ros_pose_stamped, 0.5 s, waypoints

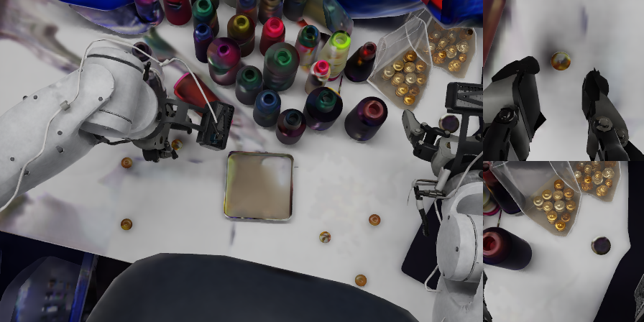R 458 -246 180, 81 11 -58, 13 -99 -1, 120. L 364 154 52, 1 -24 -97, -100 -1 -1, 31. Camera 186 2 1021, 17 4 -98, 20 -98 0
right_pose: {position: {x: 0.4584, y: -0.2457, z: 0.1804}, orientation: {x: -0.887, y: -0.053, z: -0.457, w: 0.035}}
right_gripper: {position: 0.1202}
left_pose: {position: {x: 0.3644, y: 0.1545, z: 0.0520}, orientation: {x: 0.704, y: -0.700, z: 0.087, w: 0.083}}
left_gripper: {position: 0.0313}

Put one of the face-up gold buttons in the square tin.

left_pose: {position: {x: 0.3666, y: 0.1535, z: 0.0136}, orientation: {x: 0.702, y: -0.701, z: 0.089, w: 0.084}}
left_gripper: {position: 0.0305}
